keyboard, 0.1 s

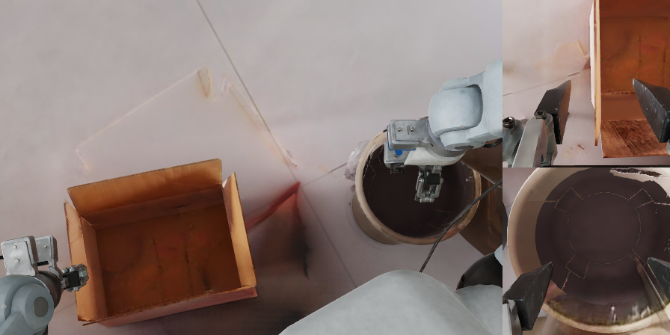R 309 1139 278, 3 100 -7, 1 7 100, 83. L -333 1138 102, -6 97 26, 98 0 21, 53. Camera 1446, 0 97 25, 100 0 0

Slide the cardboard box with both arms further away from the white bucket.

R> a14 s4 e3 j1 x3 L> x1
